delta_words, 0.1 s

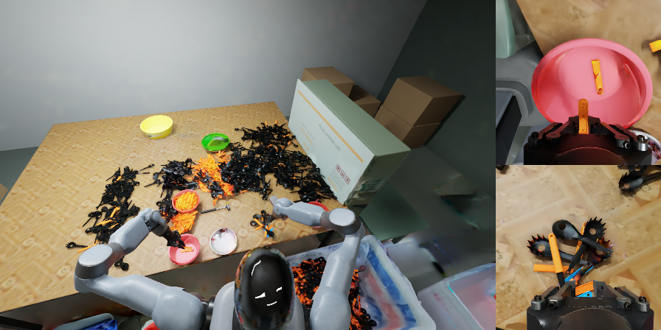R 188 1221 686, -12 96 25, 88 -2 48, 24. L -326 1199 497, 47 87 -12, 11 8 99, 13. Camera 1310, 2 71 70, 100 -3 0

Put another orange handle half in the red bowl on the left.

R left 19 tipaway 1 ccw 5 close 1 L left 8 down 33 near 3 tipnear 1 tipleft 1 close 13
